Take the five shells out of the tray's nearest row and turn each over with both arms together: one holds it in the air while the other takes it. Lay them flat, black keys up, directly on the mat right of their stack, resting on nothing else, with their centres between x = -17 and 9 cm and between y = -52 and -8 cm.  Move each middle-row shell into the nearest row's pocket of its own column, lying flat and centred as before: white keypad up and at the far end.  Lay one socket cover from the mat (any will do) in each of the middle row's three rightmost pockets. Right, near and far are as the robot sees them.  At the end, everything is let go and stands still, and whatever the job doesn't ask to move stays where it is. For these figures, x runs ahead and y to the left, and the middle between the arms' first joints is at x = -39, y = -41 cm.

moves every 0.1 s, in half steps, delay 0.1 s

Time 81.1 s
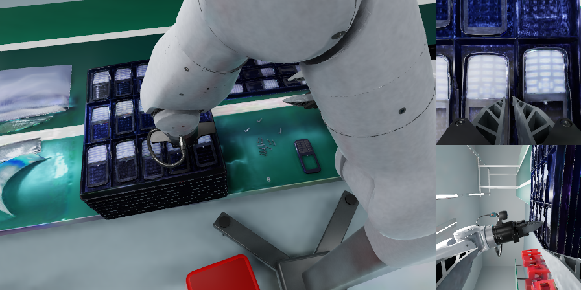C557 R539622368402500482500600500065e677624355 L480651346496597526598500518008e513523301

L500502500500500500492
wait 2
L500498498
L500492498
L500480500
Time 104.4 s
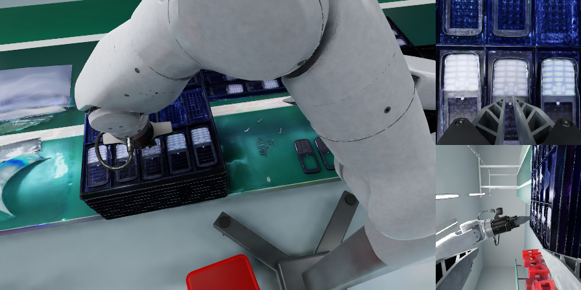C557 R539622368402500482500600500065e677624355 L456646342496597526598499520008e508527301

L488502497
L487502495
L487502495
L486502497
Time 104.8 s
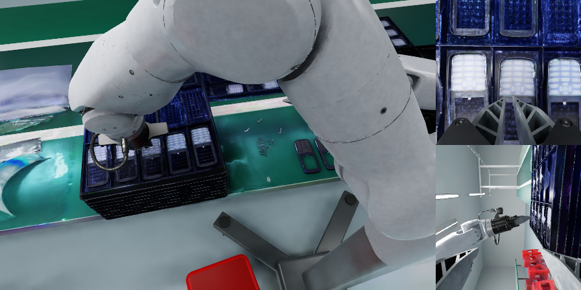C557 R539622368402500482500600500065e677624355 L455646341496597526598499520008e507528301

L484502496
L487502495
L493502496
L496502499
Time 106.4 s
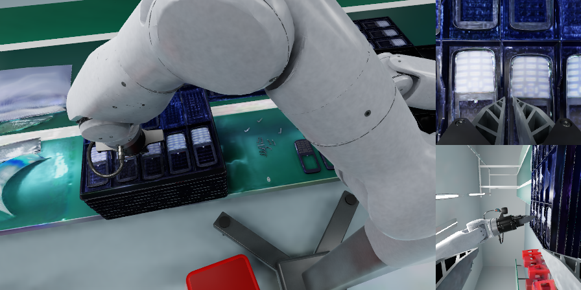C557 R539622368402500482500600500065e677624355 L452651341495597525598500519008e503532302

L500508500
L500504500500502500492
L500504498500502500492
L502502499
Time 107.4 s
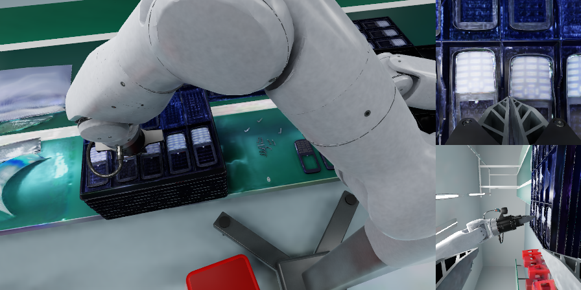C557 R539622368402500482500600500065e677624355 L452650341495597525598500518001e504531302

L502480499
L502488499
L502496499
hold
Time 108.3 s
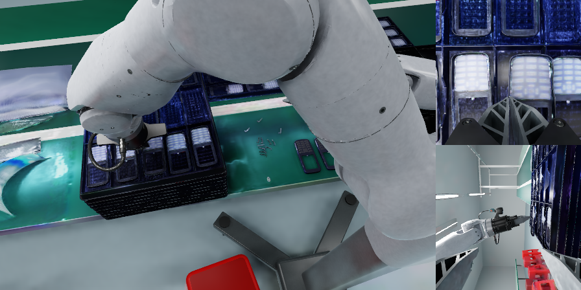C557 R539622368402500482500600500065e677624355 L455645342497597526598499518001e507528301

L558480524509500473499
L558480524510502467499
L550482524512500466499
L550484524512500466499
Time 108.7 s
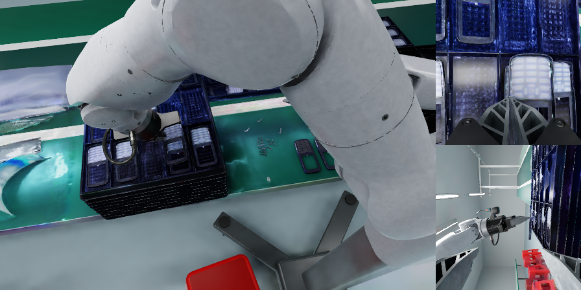C557 R539622368402500482500600500065e677624355 L470641347520593532595474516001e506528299

L550486524510498465499
L552484525511498464499
L552486525511498464499
L550488524508498465499
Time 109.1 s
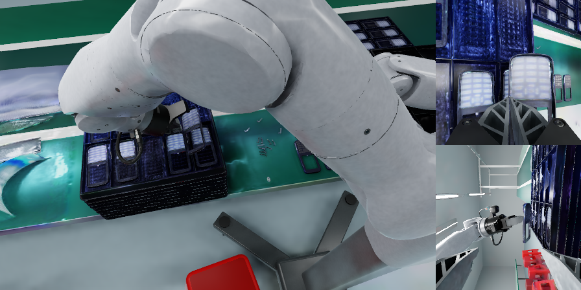C557 R539622368402500482500600500065e677624355 L481637351543581539584448514001e501533296

L552490523508496465499
L552490523509496463499
L555492521509494463499
L552492523508494465499
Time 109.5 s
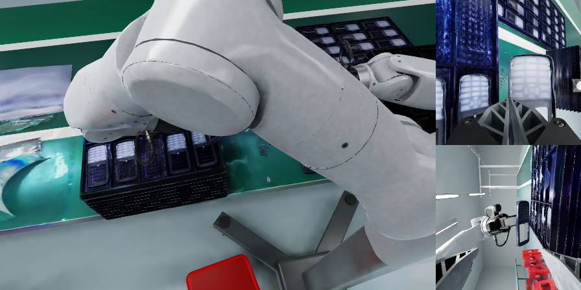C557 R539622368402500482500600500065e677624355 L491635355560567544570429513001e497538295

L556492522509494463499
L556492522509492463499
L557494520509492463499
L557492520509492463500e474548471
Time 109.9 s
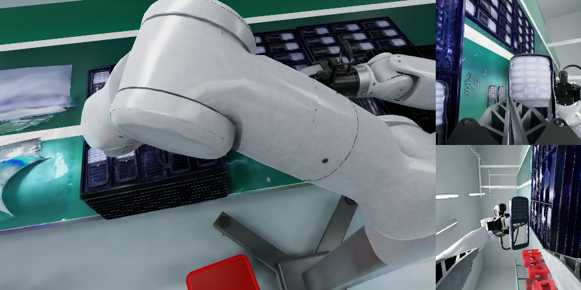C557 R539622368402500482500600500065e677624355 L504633361573544552546412510001e492546292

L557492520509492463499e475552467
L556488524513490464499
L554490523511490464500
L555490521511490464499
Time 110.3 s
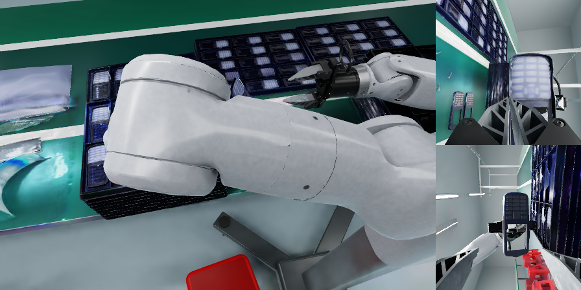C557 R539622368402500482500600500065e677624355 L515631365578520560521402505001e488556288

L556492522510490467499
L558494522509492471499
L538494513504496483499
L531496509502498492499
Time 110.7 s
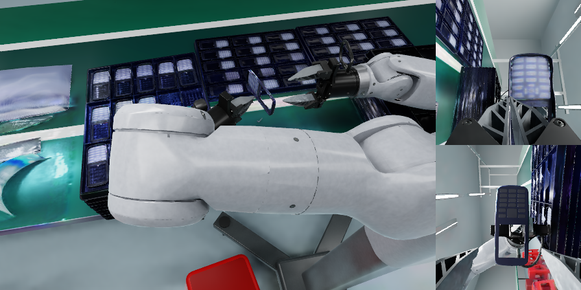C557 R539622368402500482500600500065e677624355 L525629369576501565501400501001e485564285

L532496514
L524496510
L520496509e498512491
L522498511
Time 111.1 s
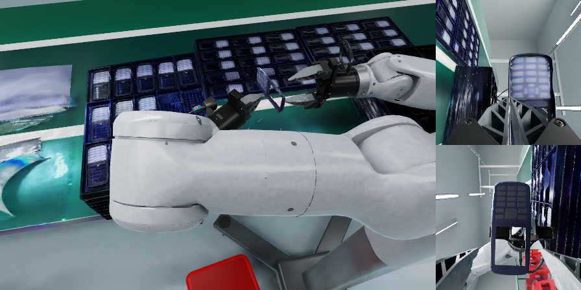C557 R539622368402500482500600500065e677624355 L530629371576501565501400501001e485566285

L517494508
L513496507
L515498508
L511498505
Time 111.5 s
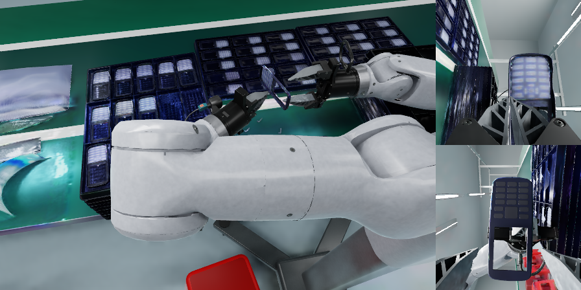C557 R539622368402500482500600500065e677624355 L533629372576501565501400501001e485567284

L509498504
L509498506
L509498506
L511498507
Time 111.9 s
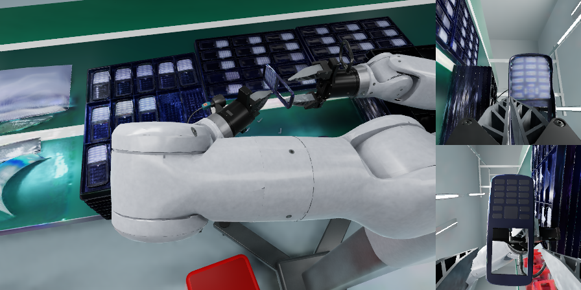C557 R539622368402500482500600500065e677624355 L534629373576501565501400501001e485568283

L513498507
L509498506
L503498503
hold
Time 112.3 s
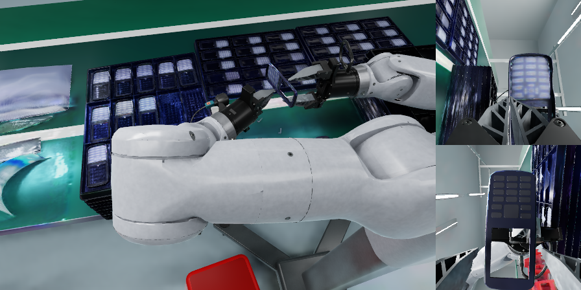C557 R539622368402500482500600500065e677624355 L536629374576501565501400500001e485569283

hold
hold
R500500500500500500471
R500502500500500500471
R500502500500500500483
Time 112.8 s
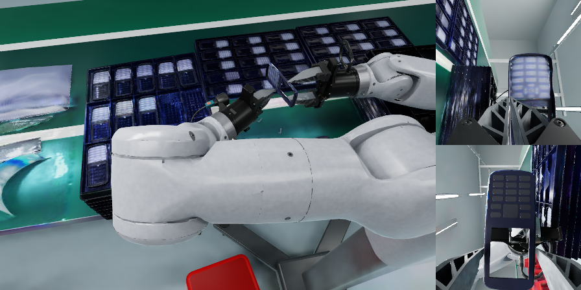C557 R539622368402500482500600500052e677624355 L536629374576501565501400500001e485569283

R500500500500500500486
R500500500500500500486
R500500500500500500486
L500500500500500498514
L500500500500500498508
L492502500
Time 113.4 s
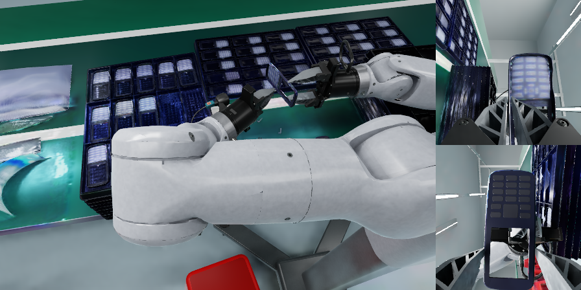C557 R539622368402500482500600500051e677624355 L536629374576500565500400500007e485569283

L481502502
L460506503499498506500
L446510503498498510500
L436512501493496521500
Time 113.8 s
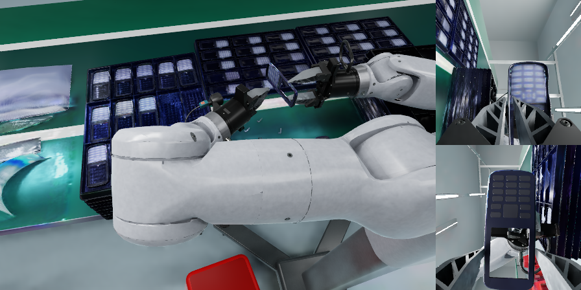C557 R539622368402500482500600500051e677624355 L531629374576501565502400500008e485568283

L434512502489494530500
L434512502485494536500
L434512502485494536500
L434510502485494536500
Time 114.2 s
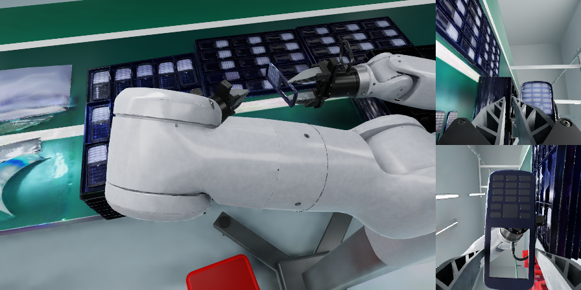C557 R539622368402500482500600500051e677624355 L518631375571522567522403509008e487557286

L434510502485496537500
L434510502483498537500
L432508502483498535500
L434508502483500535500
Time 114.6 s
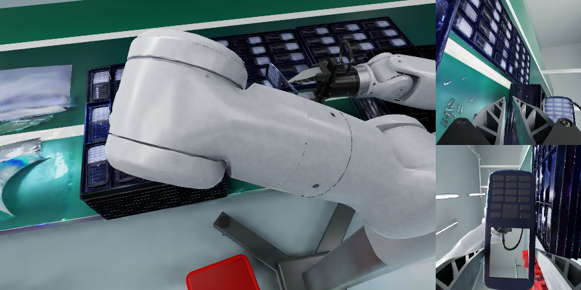C557 R539622368402500482500600500051e677624355 L505634375560547565546413521008e492547288

L434510502483500535500
L434508502483504535500
L436510501481506535500
L436508503481506535500
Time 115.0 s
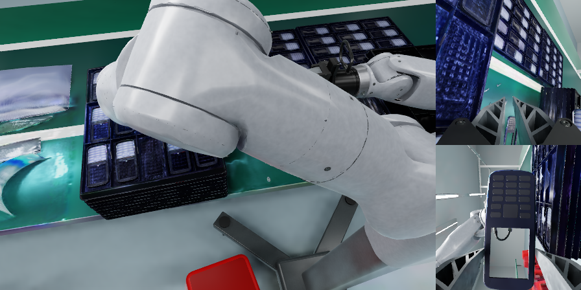C557 R539622368402500482500600500051e677624355 L491636376546568557566431530008e495540293

L436508501481508535500
L436510501483510535500
L436510501483510535500
L438510501484512533500
